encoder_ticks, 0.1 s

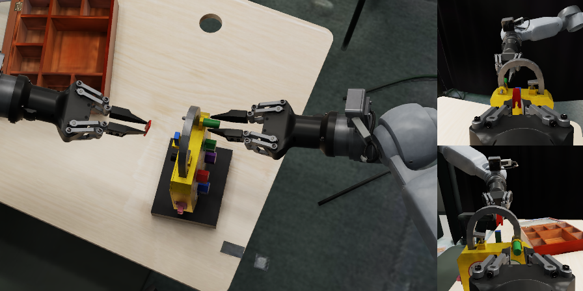R joints -8 70 -37 69 44 -4 -62, 457 190 192, -20 95 -23, 98 19 -5, 23. L joints 78 1 -15 -90 -69 -25 59, 398 290 213, 29 -90 -34, -95 -30 0, 15. Camera 108 33 1015, 35 15 -92, 40 -92 0
1952,2846,1625,2833,2550,2000,1347,23,2936,2054,1875,1022,1261,1767,2725,15

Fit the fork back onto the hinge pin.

1952,2846,1625,2833,2550,2000,1347,23,2840,1906,1845,1076,1321,1838,2812,0
